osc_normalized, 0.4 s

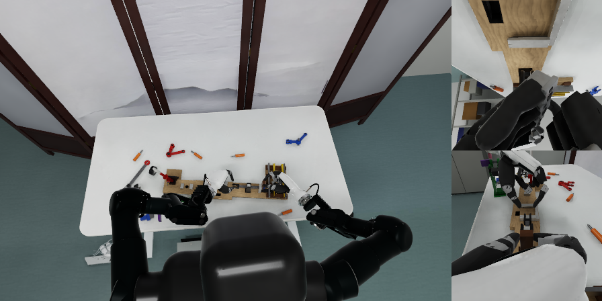R 379 -169 112, 11 96 -27, 99 -12 -1, 15, tips -18 143 184, -14 177 188, -25 143 149, -46 148 144, -68 151 138. L 394 -43 78, -6 -76 -64, 99 -10 3, 26, tips 44 119 189, 45 184 194, 49 130 149, 69 135 140, 89 138 130. Camera -7 12 1143, 47 -3 -88, -7 -100 0

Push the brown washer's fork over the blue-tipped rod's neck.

[-0.002, -0.002, -0.025, 0.000, 0.000, 0.000, 1.00, 0.000, 0.000, 0.000, 0.000, 0.000, 0.000, 0.000, 0.000, 0.000, 0.000, 0.000, 0.000, 0.000, 0.000, 0.000, 0.000, 0.000, 0.000, 0.000, 0.000, 0.000, 0.35, 0.000, 0.000, 0.000, 0.000, 0.000, 0.000, 0.000, 0.000, 0.000, 0.000, 0.000, 0.000, 0.000, 0.000, 0.000]
